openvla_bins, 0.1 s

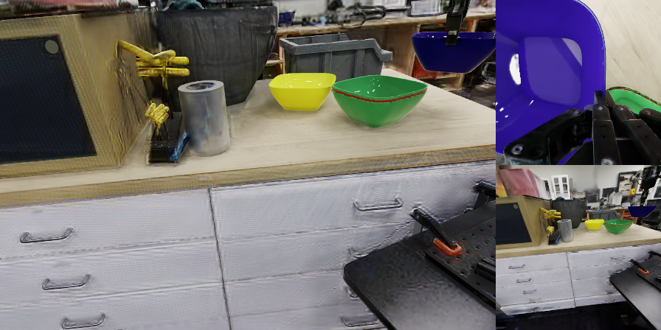R 474 -294 708, 22 72 66, -55 65 -53, 3. Camera 320, -7 -88 -47

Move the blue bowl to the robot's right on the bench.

132 131 131 128 130 129 1
